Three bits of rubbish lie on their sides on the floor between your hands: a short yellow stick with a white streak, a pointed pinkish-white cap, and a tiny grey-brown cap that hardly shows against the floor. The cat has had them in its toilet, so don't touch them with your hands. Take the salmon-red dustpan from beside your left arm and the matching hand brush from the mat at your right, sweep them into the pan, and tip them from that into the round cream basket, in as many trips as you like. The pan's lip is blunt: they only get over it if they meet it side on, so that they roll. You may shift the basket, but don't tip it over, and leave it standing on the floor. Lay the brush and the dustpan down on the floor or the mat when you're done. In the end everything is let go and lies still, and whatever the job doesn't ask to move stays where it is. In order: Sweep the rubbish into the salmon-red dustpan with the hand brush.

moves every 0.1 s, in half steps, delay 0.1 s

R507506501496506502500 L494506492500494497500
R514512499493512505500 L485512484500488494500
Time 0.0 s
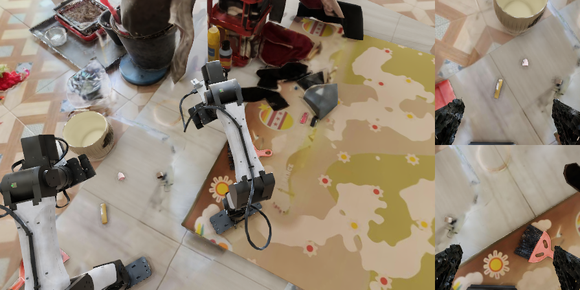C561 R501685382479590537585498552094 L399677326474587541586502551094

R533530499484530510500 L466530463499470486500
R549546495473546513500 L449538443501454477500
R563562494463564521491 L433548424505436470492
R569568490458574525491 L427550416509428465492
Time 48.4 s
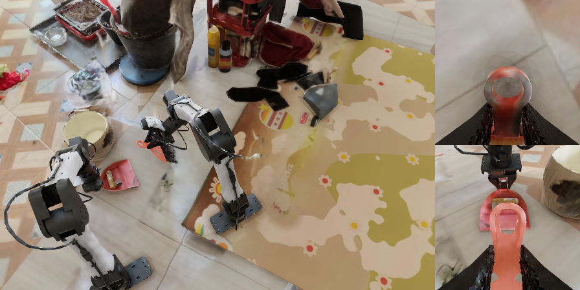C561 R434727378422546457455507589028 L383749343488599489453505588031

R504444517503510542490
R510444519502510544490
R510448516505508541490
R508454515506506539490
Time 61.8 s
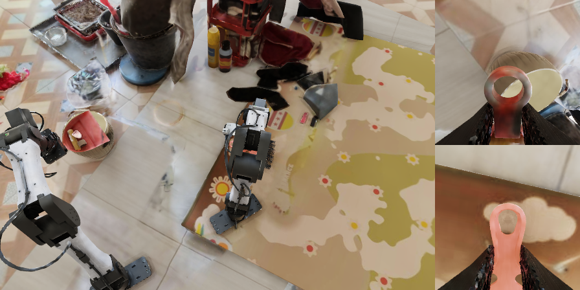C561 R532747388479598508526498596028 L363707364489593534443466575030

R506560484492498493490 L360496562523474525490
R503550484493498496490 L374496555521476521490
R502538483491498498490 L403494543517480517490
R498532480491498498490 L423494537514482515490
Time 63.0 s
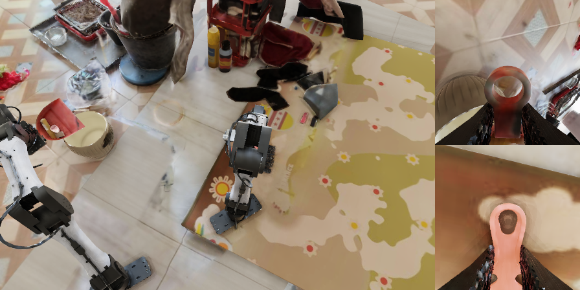C561 R534756386482598505526500597028 L340707374472586543438450560030

L489498504
L497500500
L501502498
L503504497
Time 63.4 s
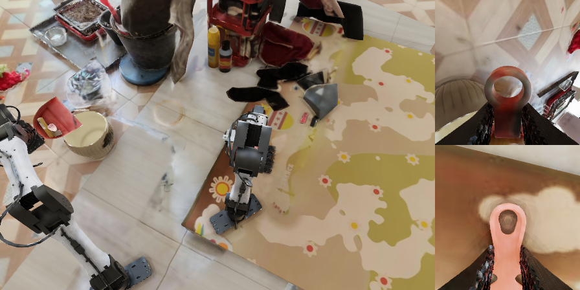C561 R534756386482598504526500597028 L338707375469584544438447558030

L505504497
L505504497
L505504497
L504500498
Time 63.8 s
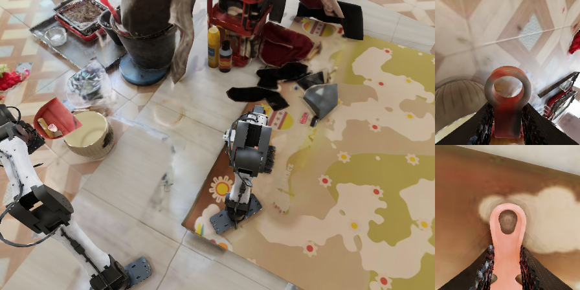C561 R534756386482598504526500597028 L338708375469585544438448558030

L503496500
L503494500
L503494500
L506490502499502504490
L507486504498502506490
L514474512493502518490
L520462517491502526490
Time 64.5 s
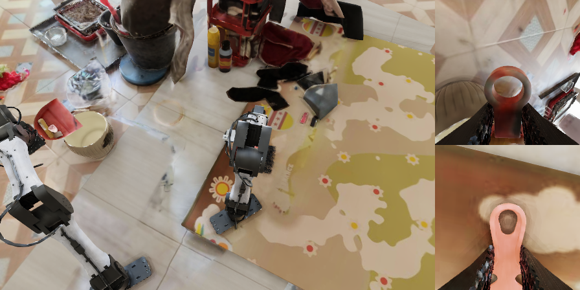C561 R534756386482598504525500597028 L337708374468585542438448558030

L530448526489504535490
L536444528486506541490
L527440523485506542490
L517440514484506544490
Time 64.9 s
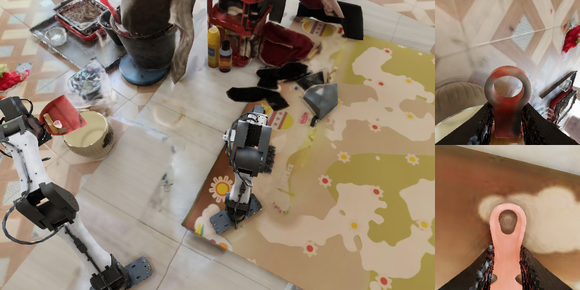C561 R534756386482598504525500597028 L342704379458582539446443562030

L507436511484508544490
L505448507481508541490
L505452507479510540490
L505460510477512539490
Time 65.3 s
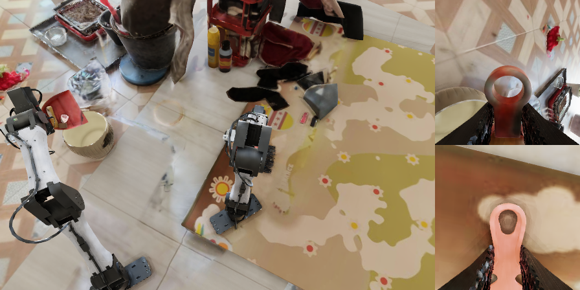C561 R534756386482598504525500597028 L345695382444573538461436566030

L504468511475516539490
L504474514473516538490
L504474520475520539490
L506468526479520540490
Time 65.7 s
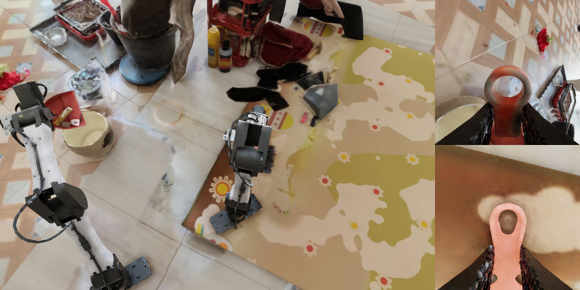C561 R534756386482598504525500597028 L346689383435567535476437574030

L508464531482524543490
L511466533482524543490
L515458531484526544490
L519430530489526546490
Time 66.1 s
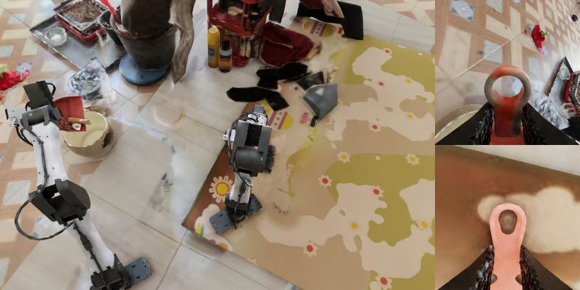C561 R534756386482598504525500597028 L347691388430561536494445583030

L525420529491524550490
L531410529493522554490
L536410528492520556490
L540412527492518556490
